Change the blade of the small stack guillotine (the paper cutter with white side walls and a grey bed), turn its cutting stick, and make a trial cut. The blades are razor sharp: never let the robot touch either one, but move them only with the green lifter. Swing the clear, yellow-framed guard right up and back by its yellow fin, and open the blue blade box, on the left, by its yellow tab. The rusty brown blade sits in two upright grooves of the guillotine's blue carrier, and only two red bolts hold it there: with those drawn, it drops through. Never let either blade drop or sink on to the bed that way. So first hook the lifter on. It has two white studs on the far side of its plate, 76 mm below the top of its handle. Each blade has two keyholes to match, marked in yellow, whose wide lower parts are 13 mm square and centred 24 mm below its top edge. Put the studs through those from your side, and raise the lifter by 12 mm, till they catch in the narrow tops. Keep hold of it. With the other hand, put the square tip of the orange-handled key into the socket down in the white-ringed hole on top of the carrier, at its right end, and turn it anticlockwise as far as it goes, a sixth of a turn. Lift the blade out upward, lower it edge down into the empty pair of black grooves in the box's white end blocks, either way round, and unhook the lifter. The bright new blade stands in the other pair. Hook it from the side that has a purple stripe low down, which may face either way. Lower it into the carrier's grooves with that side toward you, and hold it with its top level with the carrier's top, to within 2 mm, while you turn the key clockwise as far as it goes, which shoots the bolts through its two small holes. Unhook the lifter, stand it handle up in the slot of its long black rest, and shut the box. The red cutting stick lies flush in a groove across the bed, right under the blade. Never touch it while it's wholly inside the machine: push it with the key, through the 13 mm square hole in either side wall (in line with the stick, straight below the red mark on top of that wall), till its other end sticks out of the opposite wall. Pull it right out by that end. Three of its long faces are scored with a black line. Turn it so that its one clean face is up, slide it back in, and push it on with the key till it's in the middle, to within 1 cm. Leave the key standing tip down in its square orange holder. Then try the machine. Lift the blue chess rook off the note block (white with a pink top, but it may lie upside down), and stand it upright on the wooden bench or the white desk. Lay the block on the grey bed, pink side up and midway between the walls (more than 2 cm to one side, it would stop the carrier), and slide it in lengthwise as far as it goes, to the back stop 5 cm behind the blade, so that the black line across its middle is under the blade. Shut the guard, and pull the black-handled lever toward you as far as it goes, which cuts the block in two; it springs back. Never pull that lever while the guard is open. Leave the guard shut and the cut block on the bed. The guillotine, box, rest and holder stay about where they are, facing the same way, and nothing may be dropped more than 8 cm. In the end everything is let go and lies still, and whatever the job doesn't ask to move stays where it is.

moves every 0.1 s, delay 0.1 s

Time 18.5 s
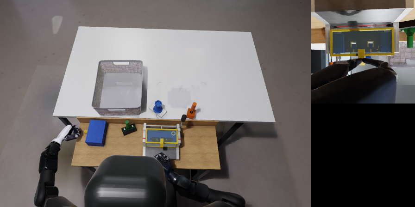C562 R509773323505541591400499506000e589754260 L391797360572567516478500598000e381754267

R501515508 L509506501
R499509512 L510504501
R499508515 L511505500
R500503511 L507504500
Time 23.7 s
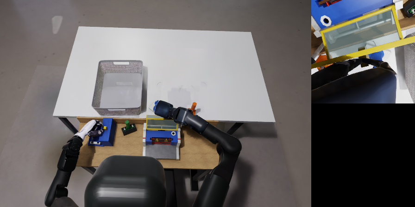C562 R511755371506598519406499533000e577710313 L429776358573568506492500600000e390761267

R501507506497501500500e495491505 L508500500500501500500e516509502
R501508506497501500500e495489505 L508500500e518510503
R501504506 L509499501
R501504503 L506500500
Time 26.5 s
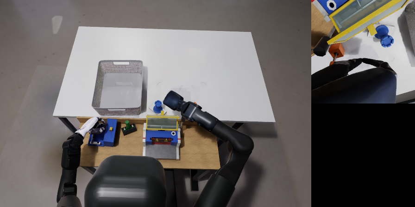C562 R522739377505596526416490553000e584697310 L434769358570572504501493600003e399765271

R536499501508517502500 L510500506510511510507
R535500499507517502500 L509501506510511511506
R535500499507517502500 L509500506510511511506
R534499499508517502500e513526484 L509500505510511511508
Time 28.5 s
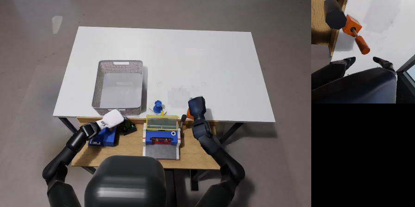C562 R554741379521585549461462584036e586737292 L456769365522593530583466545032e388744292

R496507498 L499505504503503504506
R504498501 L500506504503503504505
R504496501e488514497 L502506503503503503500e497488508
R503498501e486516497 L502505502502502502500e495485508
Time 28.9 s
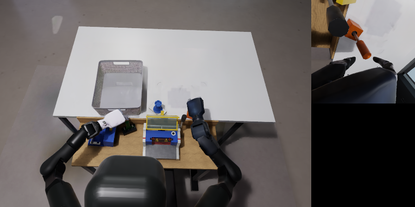C562 R553743378520586548460462584036e584740291 L457771366518592534586469539036e386740295

R497504499 L499503501
R498504499 L496499502
R503498500 L498498502
R503497500 L499498502
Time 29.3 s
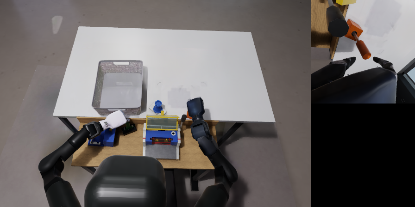C562 R552744378519586547460463584036e581743291 L458773366516592534588471537036e385737297

R502498500 L499498502
L499499501
hold
hold
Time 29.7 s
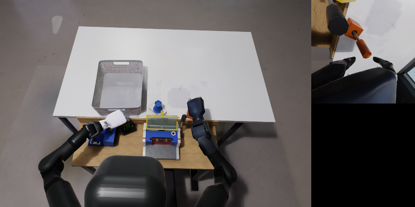C562 R553744378520586547460463584036e581743291 L458772366517592535588470537036e385737297

hold
hold
R502507506 L502507503501501500509
R502513510 L503513505501501500509
R502516510 L504516506500501501506
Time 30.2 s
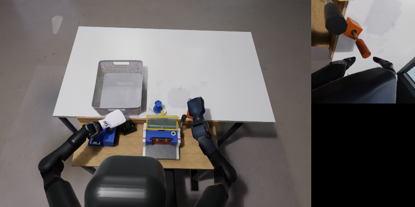C562 R554745380520586548461462584036e580744291 L457773367518592536587469538040e386737297

R500514507 L507514503e505493510
R500510505e492508498 L505509502e501488510
R500508504e492507498 L501507502
R498508504 L499506504
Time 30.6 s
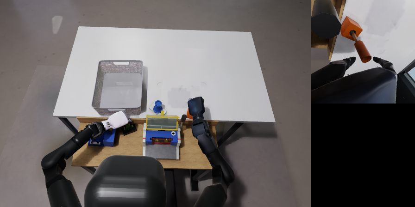C562 R555749382521586547461463584036e578745290 L460779368518592535588469536042e388736300

R498509504 L500507504
R499507504 L501508502e501490508
R500507504 L503509501e502489510
R499506503 L501507502
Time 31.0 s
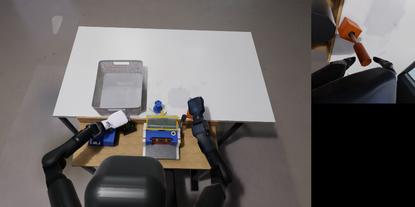C562 R555751384520586547461462584036e577747290 L459781369518592535588469536042e388735301

R499504501 L499503503
R498501501
R499500501501499500484 L501499500500500499479
R499500501501499500484 L501499500500500500479
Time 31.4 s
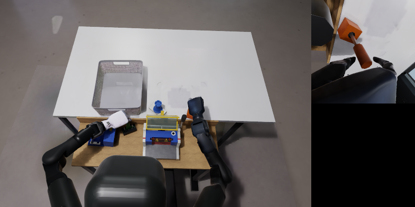C562 R555753384520586547461462584035e577747290 L459782370517592535588469536040e389733303

R499500500500500500492 L500500499500500500489
hold
hold
hold
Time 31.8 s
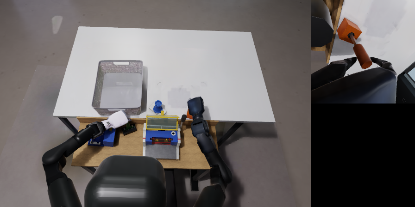C562 R555753385520586548461462584027e577747290 L459782370518592535588469536028e389733303

R500500500500500500477 L500500500500500500475
R500500500500500500477 L500500500500500500475
R500500500500500500481 L500500500500500500484
R500499500500500500481 L500500500500500500484
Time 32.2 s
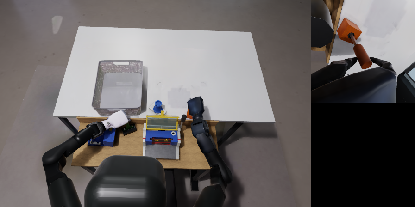C562 R555753384520586548461462584025e577747290 L459782370518592535588469536022e389733303

R500500500500500500481 L500500500500500500484
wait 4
R500492500 L500497499
R500483500 L500493498
R501478500 L501484497
R499473502 L501477497e490481504
R500468503 L503461494e484472504
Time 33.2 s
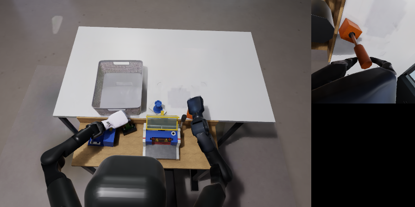C562 R554750384520587545461465585024e577745292 L459779369517592535588469537022e387731303

R501463503 L503448491
R501467496503497500490 L506448491
R500473490503494500490 L509454493502502500490
R502481485501493499490 L512460491
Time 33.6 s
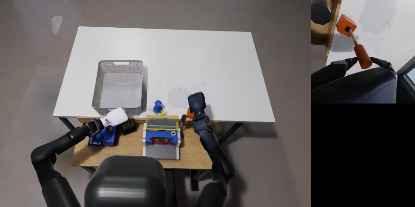C562 R553739383517586548459463583024e579741294 L461763365517592534588470537022e382722304

R505489489500496499490 L509472495
R505492485501494499490 L516480490501506500490
R502494477500490500490 L522486483500508500490
R503494472501489500490 L529485477499510500490
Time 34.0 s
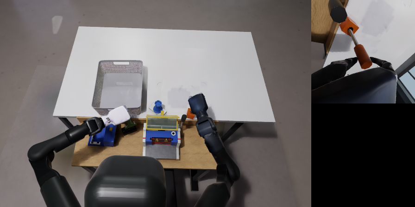C562 R552735377512586549450463578024e584739292 L465754362518592534589470533022e381717305

R507496481501494499490 L522489483499508500490e506490509
R503498478500495498490 L522492484500508500490
R496497472500494499490 L526494480500510500490
R493496467501494500490 L531493476499512500490
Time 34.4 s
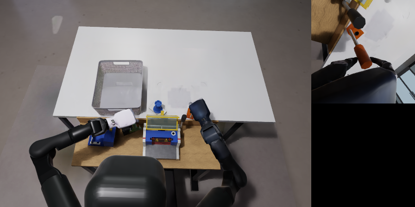C562 R551733368507586550442462572024e589739286 L474750355522593531593470524022e384715308

R497499476500496500490 L524494481499509500490
R491501479499499501490 L524494482499508500490
R485500478499501502490 L527495480499509501490
R476498475500499504490 L532495476499511501490e519492515
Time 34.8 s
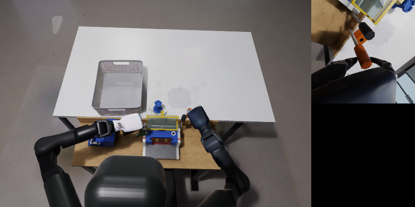C562 R548733359505587550440463571024e591740282 L483748347525593527595471513022e388714311

R480500483500498503490e498503500 L525495481499509500490e515491512
R477502491499499506490e492504505 L525500487500507500490
R474501495498501509490 L531504490500506500490
R467501496498500511490 L538507487499507500490
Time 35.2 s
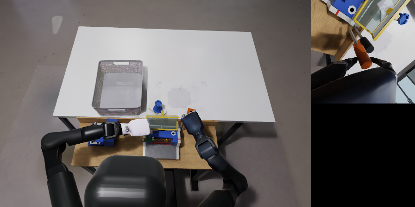C562 R540734353500588548442461571024e589743282 L493748340527594522596472503022e395713316

R472501497498498508490 L528505490500505500490
R485505499499499504490 L524511498
R494508500 L523517503
R498510500 L525520503
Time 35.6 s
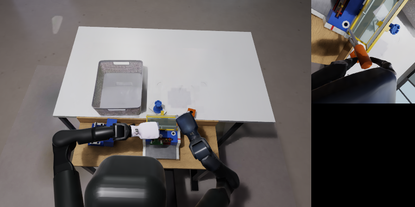C562 R532735352493588547445457572024e583747284 L504752339527594522596473499022e405716319

R498509499 L521516499e521506505
R500507500 L512515500e513503503
R499506500e496508493 L504516502
R500505500e495508494 L501514504
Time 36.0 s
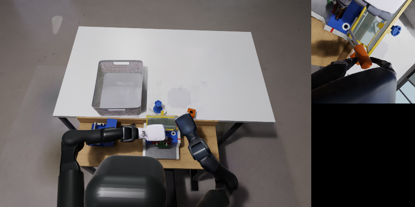C562 R532738352493588546445458572024e582748283 L510759338527594520596472498022e411719320

R499504500 L501511503
R499503500 L502510501
R500502501 L502508500
L501507502
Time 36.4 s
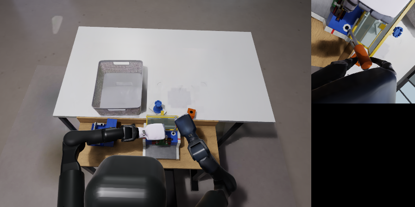C562 R531740352492588546445458572024e581750282 L510762340528594521596472499022e412720320

L501506503e504496503
L500507504e504495503
L500504503
L501499502
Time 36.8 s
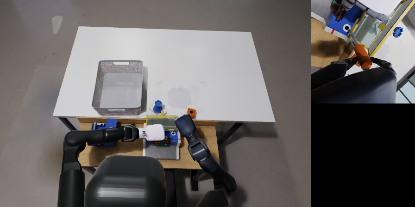C562 R531740352492588546445458572024e581750281 L509766340527594521596473498022e413720320

L502498500
L502499499
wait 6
R499500497500498499490
R498501494500496498490
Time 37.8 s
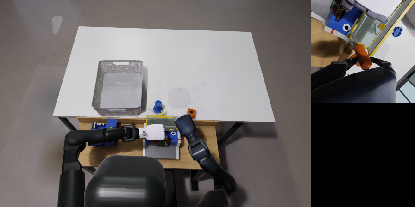C562 R531740352492588547445457572024e581750281 L510765341527594521596473498022e413720321

R498501493500495496490
R499501494500497497490
R499502496501499498490
R499503497501499498490
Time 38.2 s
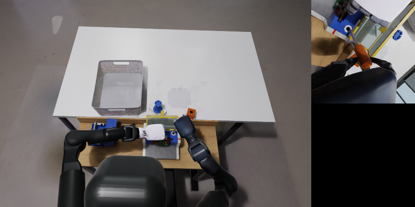C562 R530740351493588547441458569024e582750281 L510765341527594521596473498022e413720321

R498503497
R499501498
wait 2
R501502499 L500501502499501500490
R502503500 L500501504499501501490
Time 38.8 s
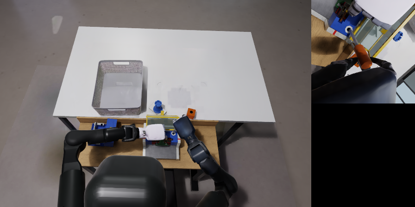C562 R530741350493588547440459568024e582750280 L510765341527594521596472498022e413720321

R502502500 L500502506499501502490
R502501500 L501502505500502503490
R501505500 L501501506e506489505
R501509500 L500500506e505488505
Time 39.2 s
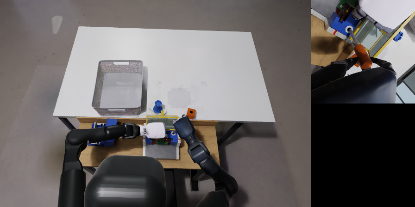C562 R530741350493588548439458568024e582751279 L510765343526595519597474497022e415719321

R501512500 L499501507
R500513500 L499500507
R500513500 L500500506
R500514500 L499500506
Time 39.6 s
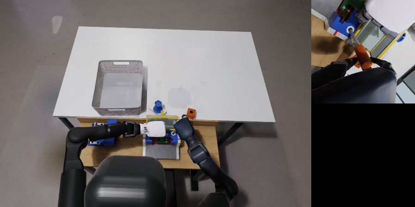C562 R531745350494587548439458567024e583752277 L511766344526595519597475496022e416716323

R500509500 L499497505
R500505499 L498494505e501486504
R499503499 L499493504e501484504
R499503500 L499492503
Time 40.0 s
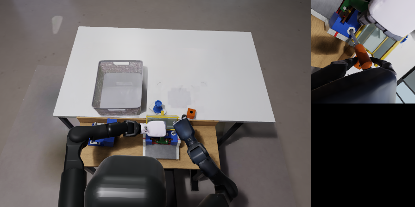C562 R531747350494587548439458567024e582753275 L511765344526595518597475496022e417714323

R499503500 L498491503
R499503500 L498491503
R499503500 L498494503
R500502500 L499495503
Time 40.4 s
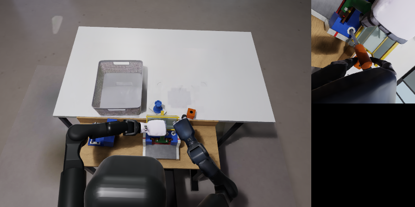C562 R531747350494587548439458568024e582753275 L511763345525595518597475495022e417711324

L499497503
L499497504
L499498504
L499498503
L500498502
L500498502
L500499502
L500499502
hold
L500499502
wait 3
R499501500500495500490
R499501500501489500490
R500501500501486500490
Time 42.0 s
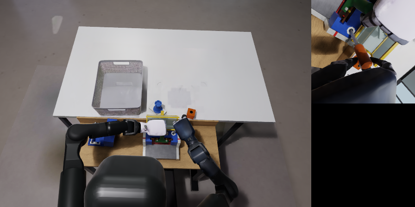C562 R531747351492587548436458565024e584752275 L511762345525595518597476495022e417711324

R502502500501485499490
R502501500501485499490
R502501500501485499490
R502501500502485499490e526471502
